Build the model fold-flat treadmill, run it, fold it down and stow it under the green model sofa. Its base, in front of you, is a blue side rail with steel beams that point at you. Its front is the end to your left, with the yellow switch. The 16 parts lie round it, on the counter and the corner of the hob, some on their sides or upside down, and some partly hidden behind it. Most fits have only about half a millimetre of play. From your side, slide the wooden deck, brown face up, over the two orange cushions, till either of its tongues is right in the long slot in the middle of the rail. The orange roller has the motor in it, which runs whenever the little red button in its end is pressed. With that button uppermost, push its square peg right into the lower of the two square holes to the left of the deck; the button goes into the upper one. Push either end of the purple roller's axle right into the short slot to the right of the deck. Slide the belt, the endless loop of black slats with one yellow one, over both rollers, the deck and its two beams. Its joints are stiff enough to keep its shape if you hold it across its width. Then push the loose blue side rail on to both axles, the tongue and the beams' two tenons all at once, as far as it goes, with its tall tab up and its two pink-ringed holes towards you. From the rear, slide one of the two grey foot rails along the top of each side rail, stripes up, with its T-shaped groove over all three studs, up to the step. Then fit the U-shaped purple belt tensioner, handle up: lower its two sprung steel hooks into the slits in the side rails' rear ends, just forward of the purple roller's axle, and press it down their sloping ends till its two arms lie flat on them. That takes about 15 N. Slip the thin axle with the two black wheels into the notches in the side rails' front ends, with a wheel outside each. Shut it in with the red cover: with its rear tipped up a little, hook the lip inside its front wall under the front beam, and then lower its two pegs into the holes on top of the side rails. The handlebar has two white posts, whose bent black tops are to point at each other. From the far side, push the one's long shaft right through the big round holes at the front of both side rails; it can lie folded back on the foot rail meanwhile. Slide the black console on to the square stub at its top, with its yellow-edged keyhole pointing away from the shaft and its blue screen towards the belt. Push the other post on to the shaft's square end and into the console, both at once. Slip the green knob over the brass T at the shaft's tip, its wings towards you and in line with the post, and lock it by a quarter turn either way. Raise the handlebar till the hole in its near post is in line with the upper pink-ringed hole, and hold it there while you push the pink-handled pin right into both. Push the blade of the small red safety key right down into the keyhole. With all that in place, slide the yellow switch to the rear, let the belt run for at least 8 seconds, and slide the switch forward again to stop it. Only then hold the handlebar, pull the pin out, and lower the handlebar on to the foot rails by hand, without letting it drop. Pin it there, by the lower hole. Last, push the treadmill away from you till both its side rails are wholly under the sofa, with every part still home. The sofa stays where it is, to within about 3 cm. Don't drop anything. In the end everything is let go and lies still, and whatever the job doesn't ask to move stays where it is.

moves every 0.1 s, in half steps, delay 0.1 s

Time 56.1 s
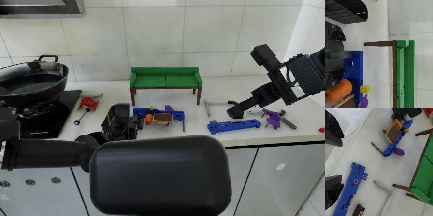C533 R563600397463577552582501557056e628561305 L469634434506526596600500494016e402584325

L500500500500500502484
L500498500500500500484
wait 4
L501500480500498500490
L502500460500494500490
L505500448500494500490
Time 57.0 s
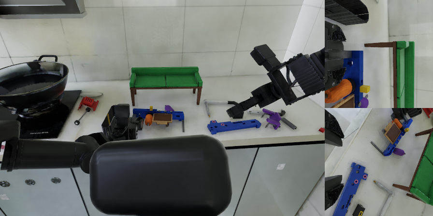C533 R563600397463577552582501557056e628561305 L468634432504526596600500496016e402584324

L507500448500494500490
L506500468
L505500472500498500490
L503500470
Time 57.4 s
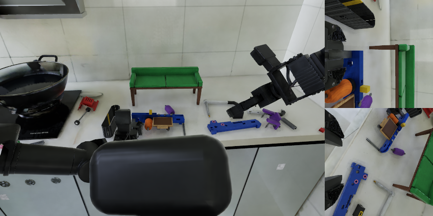C533 R563600397463577552582501557056e628561305 L469634423499527596600500501016e400584323

L505500470502498500490e492516492
L505500476e494516494
L505500480500498500490
L505500482
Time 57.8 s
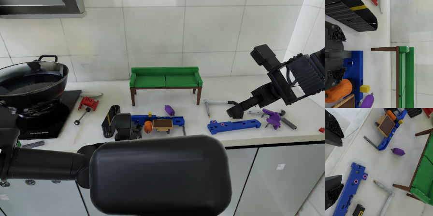C533 R563600397463577552582501557056e628561305 L469634419497526597600500503016e399586322

L505500482500498500490
L505500482
L505500484
L504500490
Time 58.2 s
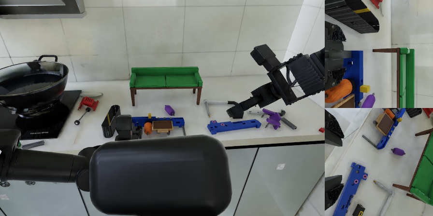C533 R563600397463577552582501557056e628561305 L469634416496526596600500504016e399586322

L504500494
L504500496
L504500496
L502500496
L502500496
hold
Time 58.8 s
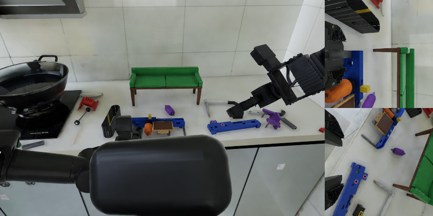C533 R563600397463577552582501557056e628560306 L469634415496526596600500504016e399586321

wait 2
R482482509502504500494 L502500500500500500520
R463466518504508502494 L502500500500500500520
R450484532504508502490 L500498490500500500518
R450512540504508500492 L499494480500500500508
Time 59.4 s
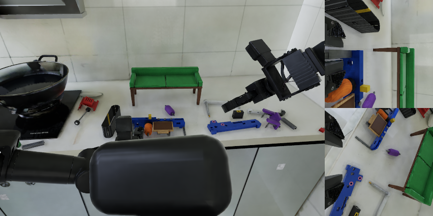C533 R557595401465575556585500553050e625558309 L470634414497526596600500504032e399586321

R450528536500506500495 L495494478
R450534534500504500492 L493490472
R450536538500504500493 L492488464
R454538536500504500495 L494488464
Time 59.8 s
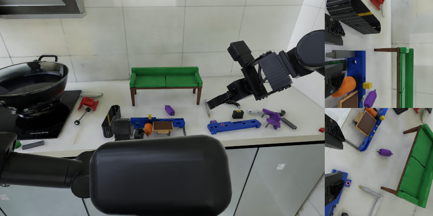C533 R546600409467574558587500550041e621556316 L469632408497526596600500503034e397586319

R454538538500504502492 L495494482
R454540540500504502493 L496498496e494508494
R456540536500504500495e470518543 L496498502e496508496
R458542536500504500493e468522542
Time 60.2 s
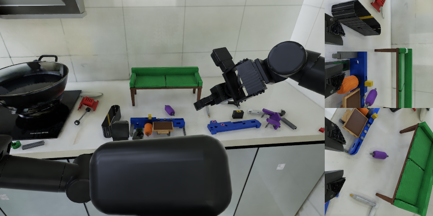C533 R537608416468573560588500547034e615557324 L469632405497526596600500503034e395586318

R454540540502504502494
R456538538
R458540538500504500500
R460544542500506500500
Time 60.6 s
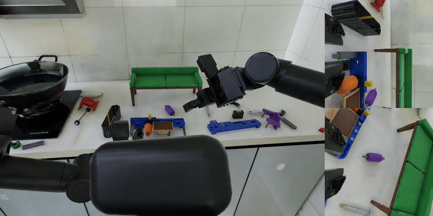C533 R528614424469572562589500545029e608560331 L469631406497526597600500503034e395586317

R462546538
R470542535500504500500
R477536529502504502500e475526523
R483530525e479526519
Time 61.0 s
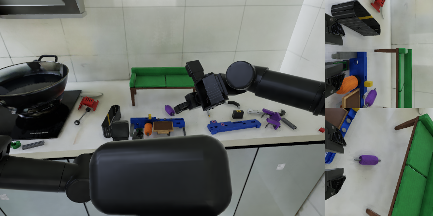C533 R521622431470571563590500543029e601563337 L469631406496526597600500504034e395586317

R485524519500504502500
R485514515
R489512512
R493512512
